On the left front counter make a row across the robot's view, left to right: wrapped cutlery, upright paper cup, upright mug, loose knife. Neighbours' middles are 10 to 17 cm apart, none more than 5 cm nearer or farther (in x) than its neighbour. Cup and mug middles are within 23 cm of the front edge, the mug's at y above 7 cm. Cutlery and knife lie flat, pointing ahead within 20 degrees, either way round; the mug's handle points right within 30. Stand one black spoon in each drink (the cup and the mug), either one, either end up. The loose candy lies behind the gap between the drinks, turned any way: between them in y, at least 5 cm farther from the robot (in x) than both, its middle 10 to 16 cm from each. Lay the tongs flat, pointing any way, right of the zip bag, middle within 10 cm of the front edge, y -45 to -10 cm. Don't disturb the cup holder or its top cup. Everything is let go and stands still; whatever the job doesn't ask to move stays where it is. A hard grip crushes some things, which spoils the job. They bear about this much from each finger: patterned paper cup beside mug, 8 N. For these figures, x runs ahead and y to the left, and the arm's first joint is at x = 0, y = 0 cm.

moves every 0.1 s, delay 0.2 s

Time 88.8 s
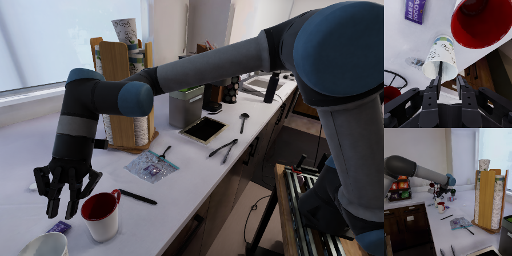C529 R441592314496580440599510507026

R561516599505449540500
R555518600505447542500
R550518600506445543500
R547519602506444544500
R545519603507443545500
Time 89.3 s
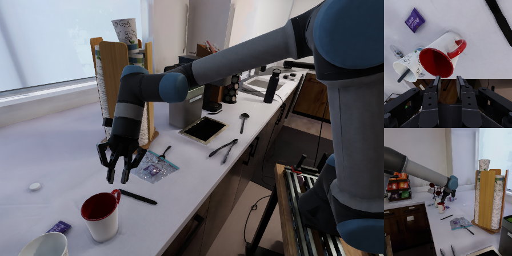C529 R460595342494581441575543550026

R545520605507441545500
R545520606508440546500
R545521608508439547500
R546521610509438547500
R546521611509436548500
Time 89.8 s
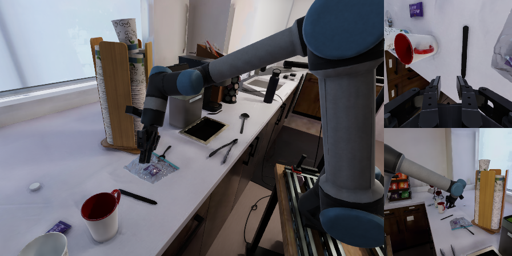C529 R470599367491581442524558578026

R546523615510435548500
R545524619510434548500
R538525627510435548500
R533525633510436547500
R520524635510442542500
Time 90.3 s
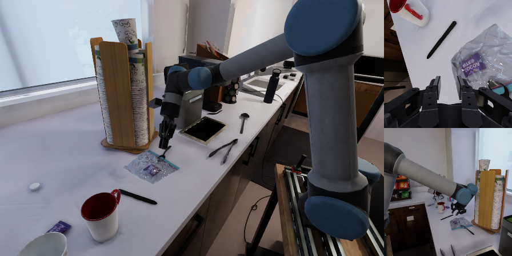C529 R482604397488582444451545575026

R510524634509449538500
R501530614507458531500
R494536590506468523500
R493536555503479515500
R493534527502488509500
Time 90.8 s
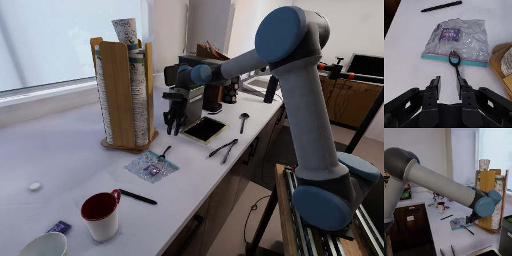C529 R486610432486582444409510539026

R496526511501494504500
R498518503500497502500
R499511501
R500508500
R500506500
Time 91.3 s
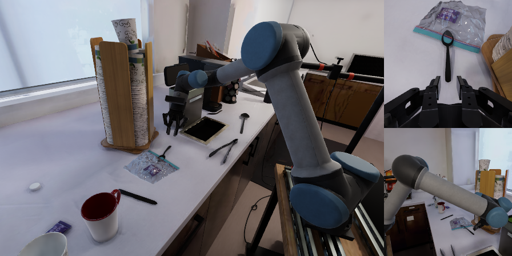C529 R485618442485582445403500526026

R500505500
R500504500
R500502500
hold
hold
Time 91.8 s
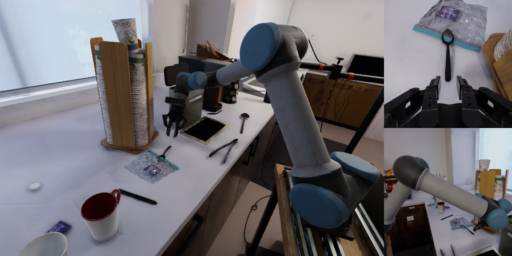C529 R485620442485582444403500526026

hold
R498505491
R496510483
R494519473
R492526466
R493528470
R495527476
R497520484
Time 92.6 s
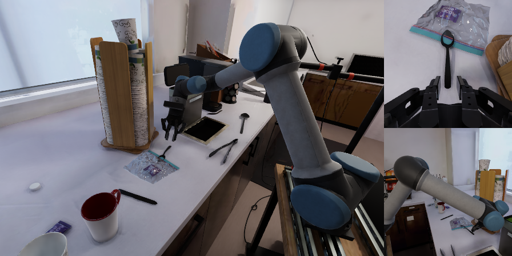C529 R483624437485582444403500526026

R499513490
R500508493
R501504495
R501502497
hold
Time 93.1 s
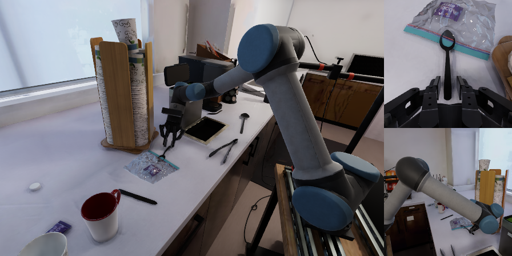C529 R482630433485582444403500526026

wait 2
R500498501
R500498501
R500498501
R499498501
R499498501
R499498502
R499498502
hold
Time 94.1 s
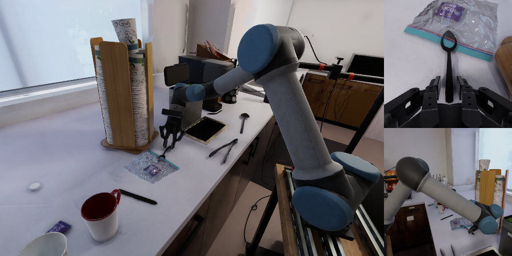C529 R482630432485581444403500526026

hold
R500499500501500500474
R500499500501500500474
R500500500500500500474
hold
R501501499500500500482
R501501499500500500488
